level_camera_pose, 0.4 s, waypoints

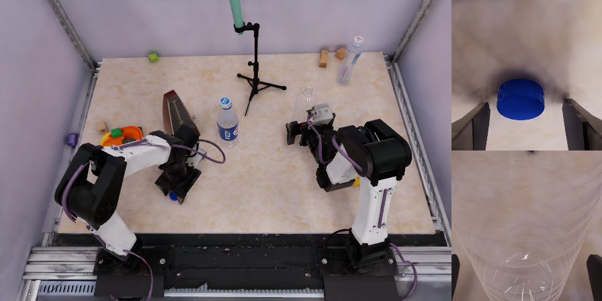R 208 896 596, -23 12 96, 97 0 24, 87. L -196 937 367, -1 100 -1, 86 0 -51, 49. Camera 952, -4 87 48, 100 4 0
R552724399477512596597500524087 L451734342499600499586500449049

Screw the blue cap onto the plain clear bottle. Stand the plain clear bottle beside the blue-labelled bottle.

R551723404476507597597501524088 L451735342499600499586500449049
